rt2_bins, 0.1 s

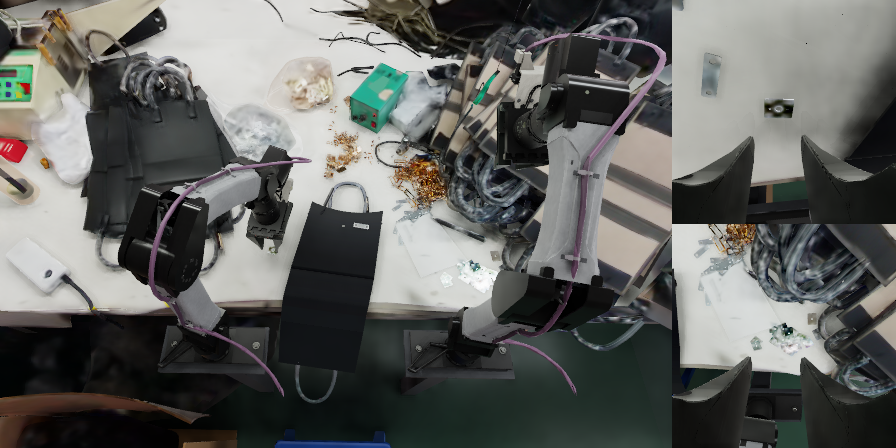R 278 -303 314, 47 0 -88, 0 -100 0, 36. L 232 163 38, 3 -2 -100, -17 -99 1, 35. Camera -163 -8 913, 46 2 -89, 2 -100 -1

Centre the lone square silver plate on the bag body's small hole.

0 128 128 128 128 128 128 149 129 128 122 130 131 121 153
